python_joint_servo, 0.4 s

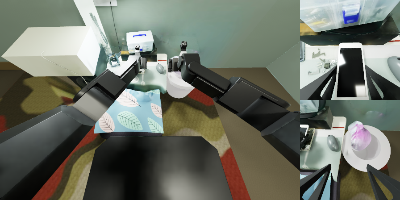R joints -45 23 59 -91 -39 -53 63, 666 -136 119, 64 -1 -77, -1 -100 0, 89. L joints 49 -4 -44 45 37 23 -38, 791 106 41, 70 -4 -71, -5 -100 0, 66. Torso joints 320. Base. Camera 218 26 514, 50 1 -87, 0 -100 -1
right.servo_j([-0.788, 0.403, 1.037, -1.580, -0.679, -0.927, 1.104])
right.gripper.move(0.089)
left.servo_j([0.847, -0.078, -0.769, 0.781, 0.650, 0.394, -0.664])
left.gripper.move(0.066)
torso.move(0.320)
base.move(0.000, 0.000, 0.000)

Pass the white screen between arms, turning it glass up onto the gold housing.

right.servo_j([-0.788, 0.403, 1.037, -1.580, -0.673, -0.923, 1.107])
right.gripper.move(0.090)
left.servo_j([0.854, -0.064, -0.769, 0.728, 0.656, 0.373, -0.635])
left.gripper.move(0.052)
